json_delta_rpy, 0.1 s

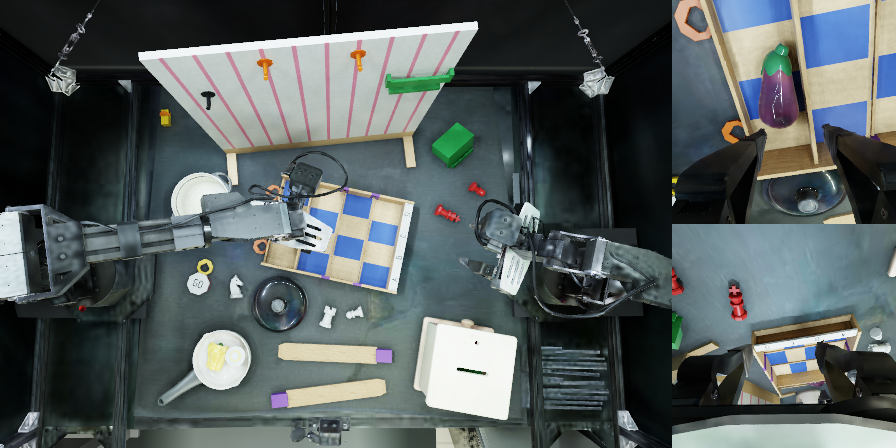R 55 -265 132, 15 54 -83, -92 37 8, 59. L 76 74 77, 1 -1 -100, -33 -94 1, 41. Camera 15 -2 855, 11 -1 -99, 0 -100 1

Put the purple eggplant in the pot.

{"left": {"position": {"x": 0.9, "y": 1.2, "z": -0.8}, "rotation": {"roll": -0.2, "pitch": 0.1, "yaw": 0.7}, "grip": 0.70}}
